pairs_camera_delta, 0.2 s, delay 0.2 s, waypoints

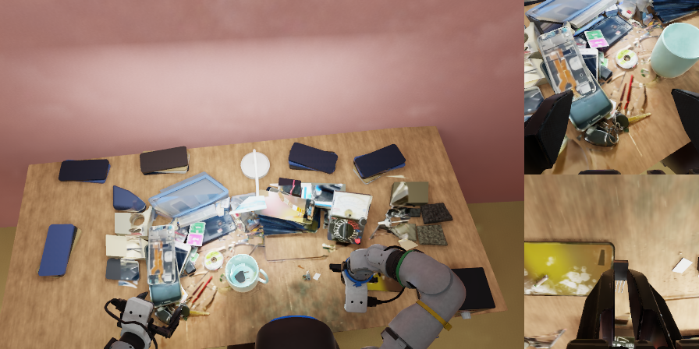R 220 272 960, 0 47 88, -100 -5 2, 10. L -221 282 816, 29 -43 85, 94 28 -18, 82. Camera 1030, -1 -45 -89

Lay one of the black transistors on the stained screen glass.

R: position x=+53 y=+3 z=+11 rotation rx=-0.8 ry=+5.8 rz=+10.5 grip=-10
